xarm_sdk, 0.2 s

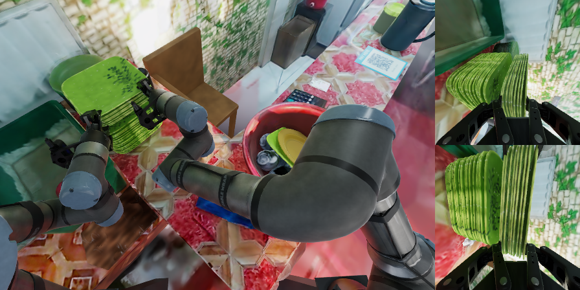R 679 239 227, 68 63 -37, 22 31 93, 47. L 562 360 230, 91 23 -33, 32 11 94, 49. Camera 145 0 765, 49 -3 -87, -5 -100 0
right.set_servo_cartesian([678.6, 238.6, 226.9, 111.8, 4.1, 134.2])
right.set_gripper_position(461)
left.set_servo_cartesian([562.4, 359.6, 229.7, 109.6, 1.5, 104.5])
left.set_gripper_position(474)

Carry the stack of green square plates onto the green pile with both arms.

right.set_servo_cartesian([677.8, 242.3, 208.1, 113.2, 4.3, 135.4])
right.set_gripper_position(76)
left.set_servo_cartesian([560.5, 358.1, 207.6, 110.6, 2.5, 105.4])
left.set_gripper_position(84)
